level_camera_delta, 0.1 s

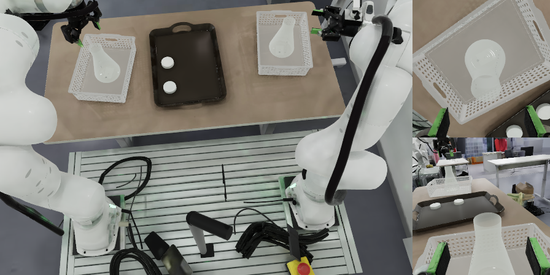R 381 937 878, -98 1 17, 17 0 98, 81. L -427 893 775, 0 100 1, 57 0 82, 82. Camera 1120, -1 92 40, 100 2 0

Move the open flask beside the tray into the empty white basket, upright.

done
